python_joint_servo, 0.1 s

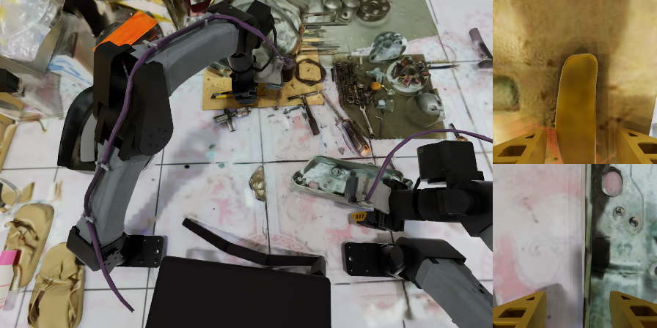R joints -1 51 22 -56 -25 -77, 119 -243 52, 9 42 -90, 97 -23 -1, 40. L joints -33 146 127 -62 1 54, 444 24 23, 12 -10 -99, -99 -6 -12, 45. Camera 53 5 570, 29 3 -96, 3 -100 -2
right.servo_j([-0.022, 0.894, 0.392, -0.982, -0.434, -1.336])
right.gripper.move(0.040)
left.servo_j([-0.568, 2.549, 2.219, -1.083, 0.020, 0.944])
left.gripper.move(0.045)

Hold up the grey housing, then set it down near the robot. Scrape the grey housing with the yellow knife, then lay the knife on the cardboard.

right.servo_j([-0.020, 0.867, 0.476, -1.084, -0.419, -1.337])
left.servo_j([-0.566, 2.526, 2.300, -1.161, 0.033, 0.944])
